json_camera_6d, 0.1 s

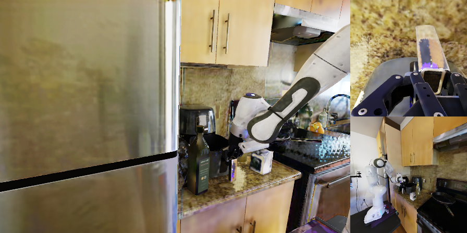R 267 221 859, -10 89 44, -92 8 -38, 32. Camera 507, 1 -98 -22
{"arm": {"position": [0.267, 0.221, 0.859], "rotation": [0.376, 0.445, -0.812, -0.921, 0.085, -0.380], "gripper": 0.032}}

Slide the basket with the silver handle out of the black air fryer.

{"arm": {"position": [0.277, 0.210, 0.841], "rotation": [0.352, 0.481, -0.803, -0.928, 0.068, -0.366], "gripper": 0.000}}
